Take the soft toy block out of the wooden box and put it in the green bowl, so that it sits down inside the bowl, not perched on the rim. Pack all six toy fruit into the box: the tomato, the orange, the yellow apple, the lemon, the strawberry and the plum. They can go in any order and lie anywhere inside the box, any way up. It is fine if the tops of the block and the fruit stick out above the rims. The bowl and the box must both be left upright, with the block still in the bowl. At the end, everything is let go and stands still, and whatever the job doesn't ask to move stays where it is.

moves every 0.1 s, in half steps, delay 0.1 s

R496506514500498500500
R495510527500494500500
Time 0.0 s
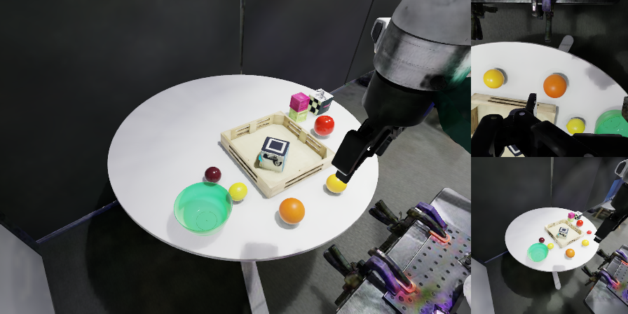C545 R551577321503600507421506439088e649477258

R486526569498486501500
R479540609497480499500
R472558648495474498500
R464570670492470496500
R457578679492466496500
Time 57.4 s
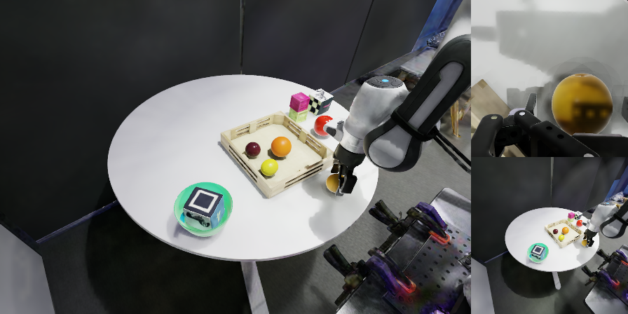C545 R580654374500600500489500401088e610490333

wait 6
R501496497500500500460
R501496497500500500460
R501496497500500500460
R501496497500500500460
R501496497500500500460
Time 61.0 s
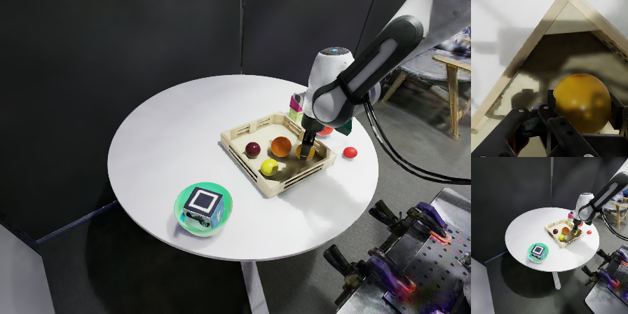C545 R561650405500600500463500407054e606500341

R495508504500500500524
R499500503500500500518
R500496500500500500509
R502496499
R501496497
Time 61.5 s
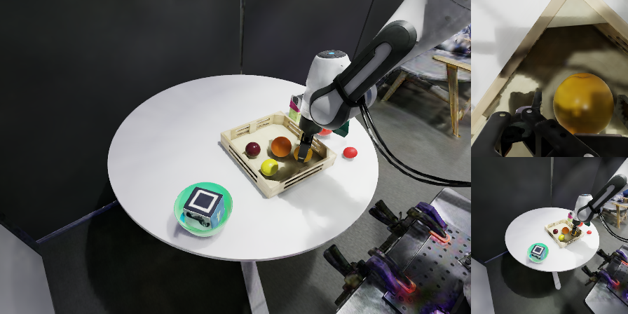C545 R560652406500600500463500407079e605501342

R503496497
R503496497
R503496497
R503496497
R503496497
R503496497
R503496497
R503496497
R503484497
R503472497
R504442494
R506416492
R535408492
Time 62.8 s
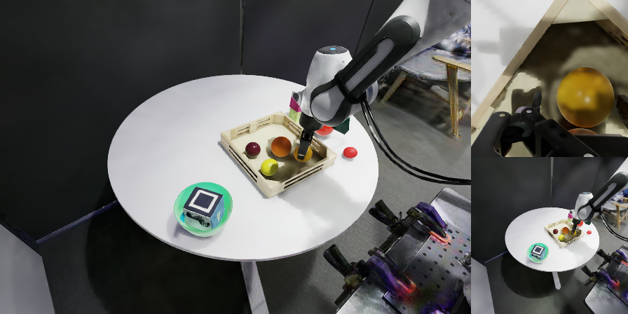C545 R560648408500600501464501407079e606499341

R562410491
R610434493494500502493
R645456496494498502493
R664484497494498502494
R667500498494498502500
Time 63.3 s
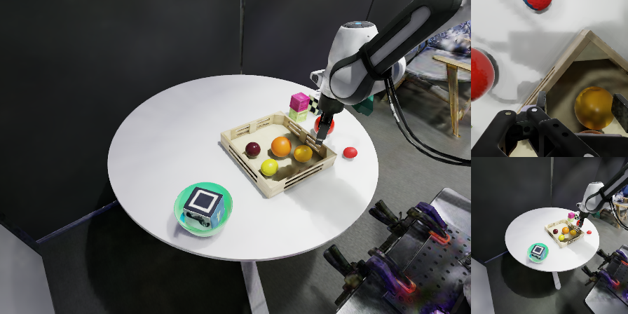C545 R579635410502600501463502407072e615490334

R644514500
R620522502
R577528502500496506500
R545530501502496506500
R515526501502496506500
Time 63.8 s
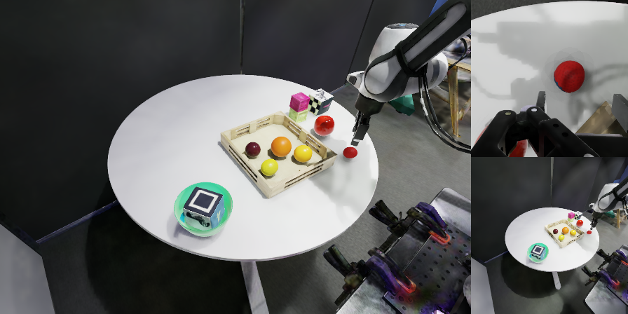C545 R603637411502600499462500407072e624488334

R499520503
R493516505
R491512505
R494510506
R494510506
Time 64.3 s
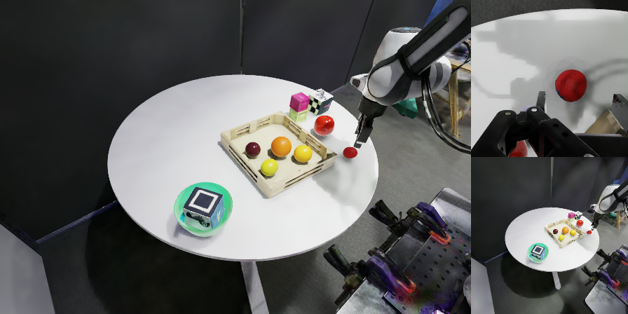C545 R604639411502600500463500407072e625489335

R493510505
R495508504
R497504503
R497500503
R499498503
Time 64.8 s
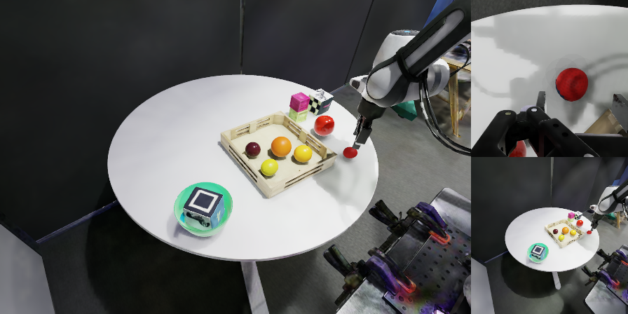C545 R604640411500600500464500407072e625489336

R499498503
R499498503
hold
hold
hold
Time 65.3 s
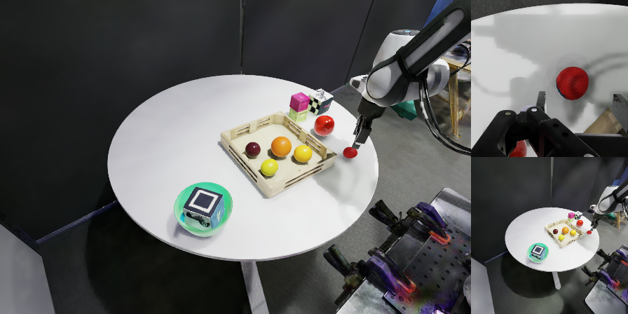C545 R603640411500600500464500407072e625490336

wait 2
R499514504
R498526507
R498554507
R500578506
R503582503
R506576500
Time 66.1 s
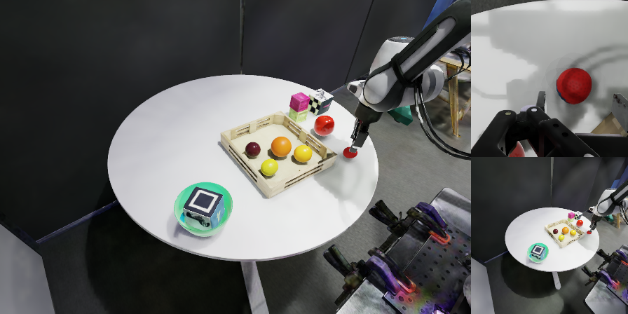C545 R603646411499600499464499407072e625493340

R505550502
R504526505
R503508508
R503500508502498495500
R504498505502498495500
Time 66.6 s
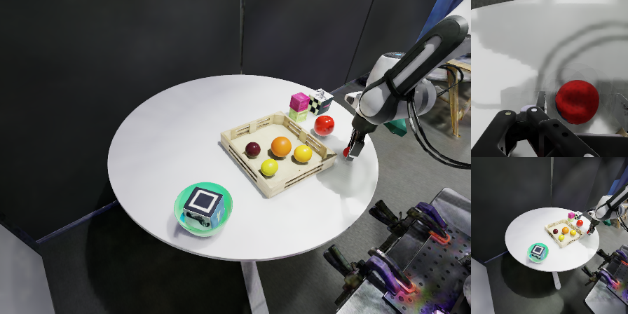C545 R603654411498600499464498407072e624498345

hold
hold
hold
hold
hold
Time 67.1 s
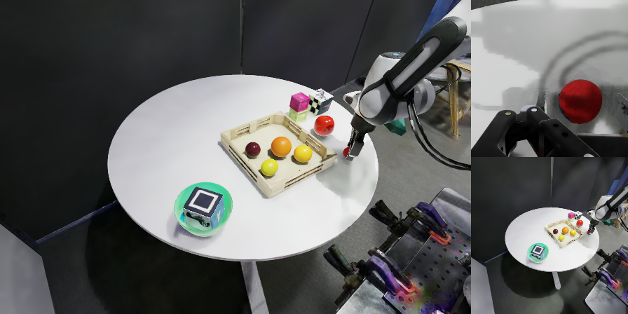C545 R603654411500600500464500407072e623498345

hold
hold
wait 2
R499498498500500500460
R499498498500500500460
R499498498500500500460
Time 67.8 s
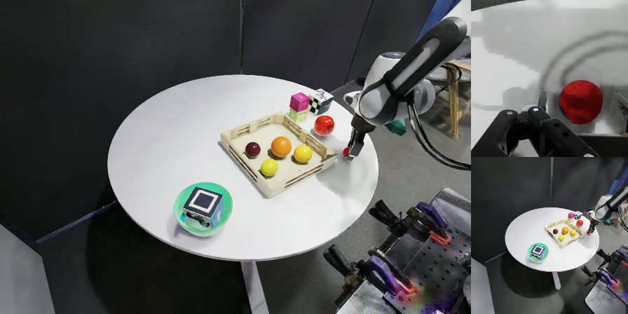C545 R603654411500600500464500407065e623498345

R499498498500500500460
R499498498500500500460
R499498498500500500460
R497486499500498500460
R494472500500496500460
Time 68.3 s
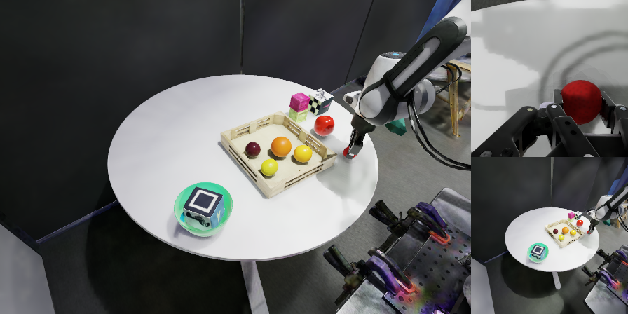C545 R603654411500600500464500407042e623498344

R471444508500482500490
R447418512498468501490
R412406521496446499490
R390400530495430498490
R372412541495416498490
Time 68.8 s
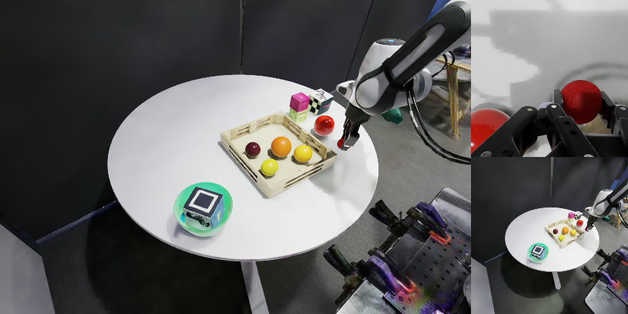C545 R594644414499600502480502402042e622494341

R366426547495410498490
R361448551495408498490
R360466554495406498490
R366496554493412498490
R376520552493420498490
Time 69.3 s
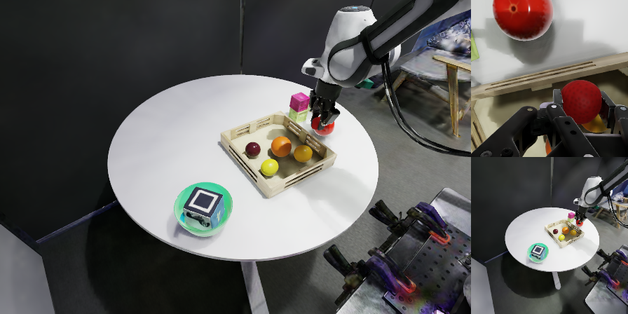C545 R568629422500600503535503406042e618494340

R413560543491442499490
R446590534491462499490
R474610524491478499490
R490618519494488500490
R493600517496494501490
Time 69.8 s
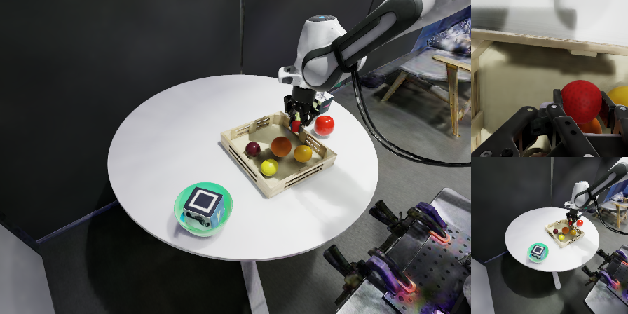C545 R555639426501600501560500420042e613505348

R493580517
R491556518
R491538518
R491524516
R493516515
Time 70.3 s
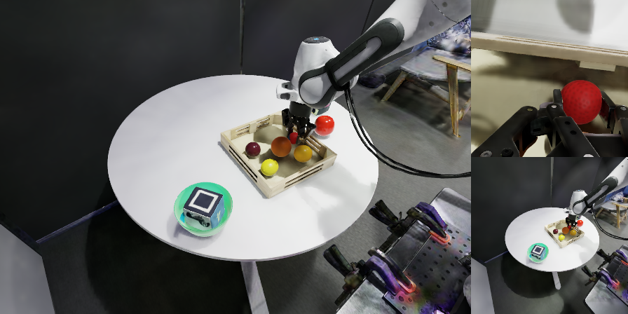C545 R555651426501600500561499421042e612513353

R492512513
R494510513
R494510513
R495512510
R497510510500496500521
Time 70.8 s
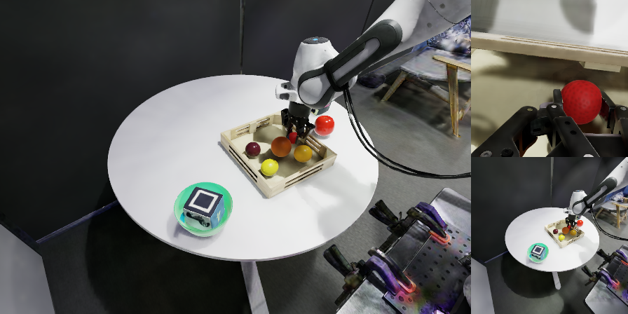C545 R555651427500600500561500421042e611514353

R496508506500496500521
R497504503498498501521
R498500501498500501514
R500498500498500501505
R501498497
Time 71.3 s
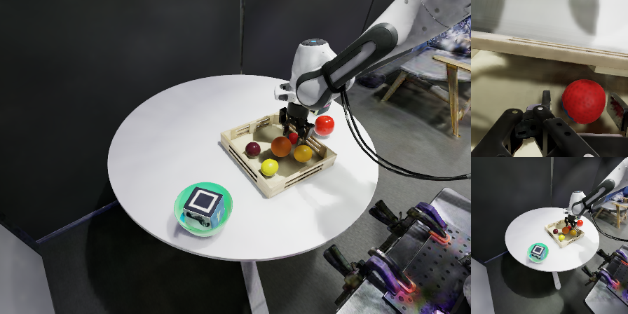C545 R554653428500600500563500422063e611515354

R501498496
R502498495
R502498495
R502498495
R502498495
R502498495
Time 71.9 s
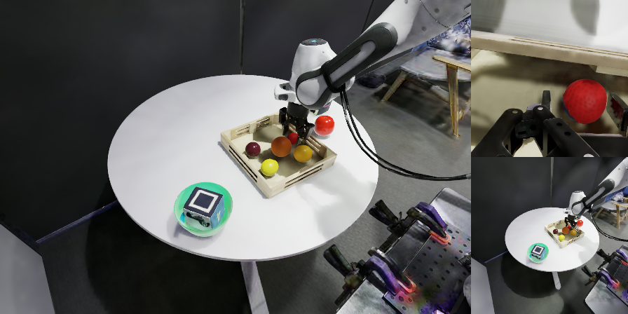C545 R554653429500600500563500422063e611516354

R502498495
R503498497
R501498497
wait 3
R502482499
R502468499
R510428503500514500500
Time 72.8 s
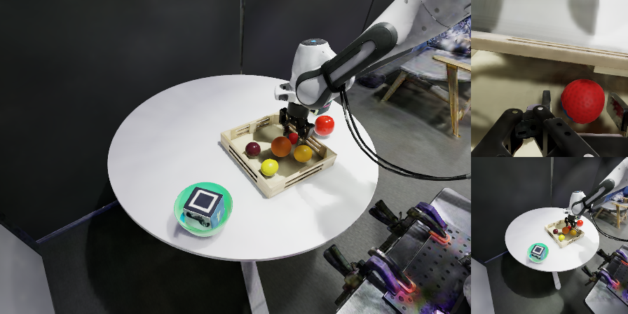C545 R554652428500600500563500422063e611515354

R517392507500526500500
R536378511502552499526
R551376514501572497526
R563402512501588497523
R570428511501594497513
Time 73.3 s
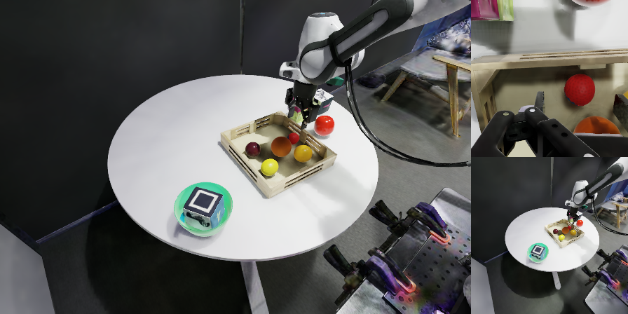C545 R557635433499600499541500409079e613507349

R572456513501598497505
R570474513501598497500
R569486516501600497500
R565492517501600496500
R564498518501600496500
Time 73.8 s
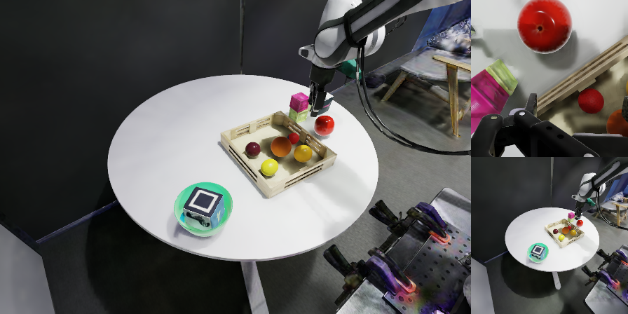C545 R570627437499600499482499402088e615501345

R560502519501598496500
R559508522501598496500
R557512524501598497500
R553518524501590497500
R547526526503582497500
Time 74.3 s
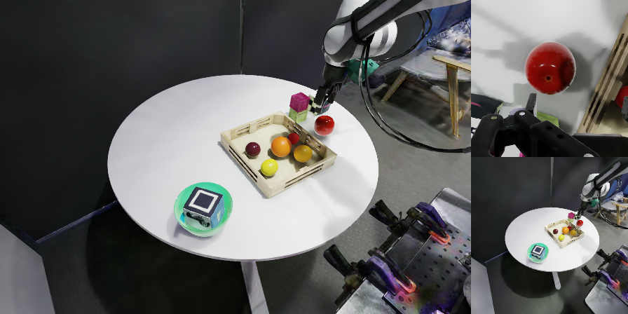C545 R581628441499600499429498430088e615501346

R533532522502564495500
R522538520502548495500
R509532520505530496500
R501522521506518498500
R497514522506512498500
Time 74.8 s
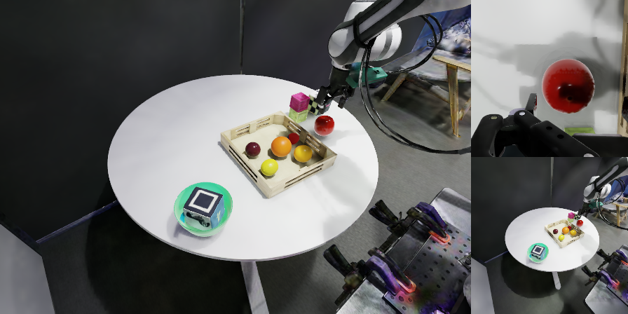C545 R588632442499600497410498456088e615502347

R497510522508508497500
R499508522508506497500
R498510520506506498500
R499510515506504498500
R500508511
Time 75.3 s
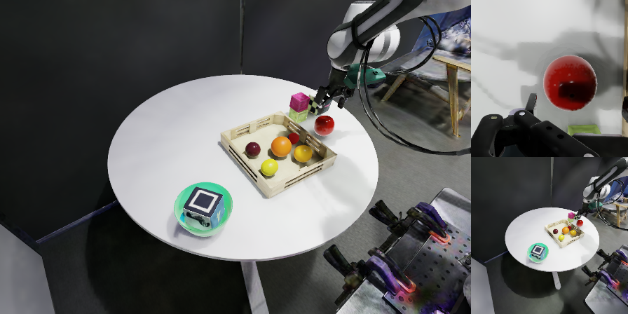C545 R587632443500600499409499459088e614503347

R500506506
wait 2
R502496499
R502496499
R504498499
R503498497
R503498497
R503498497
R503498497
hold
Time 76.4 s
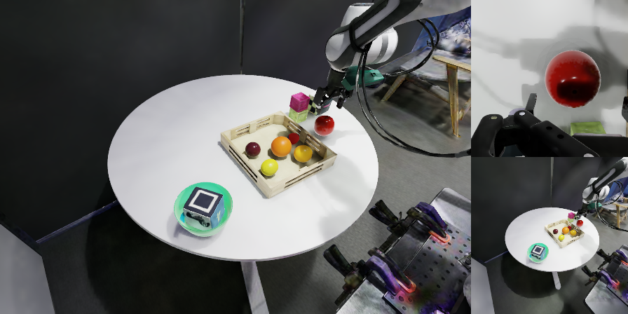C545 R587634445500600500408500460088e613504348

R500510500
R499520504
R499546503
R497572503
R496590506
R496600508
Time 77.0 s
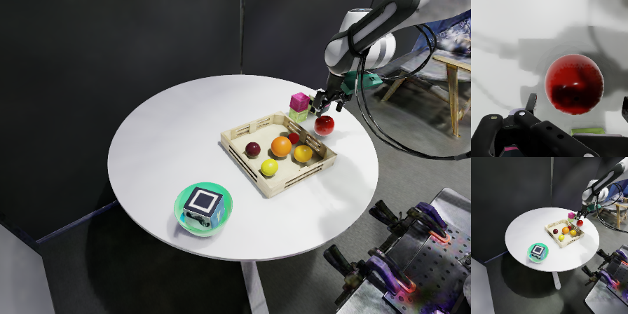C545 R588639444500600500408500460088e613506349

R496586506
R496570506
R496542508
R494520508
R493506511
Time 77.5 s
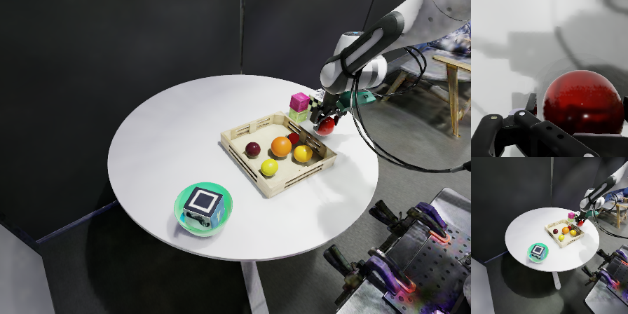C545 R588652443501600499408500460088e612513353

R495502510
R494502508
R496504506
R495506504
R497506503
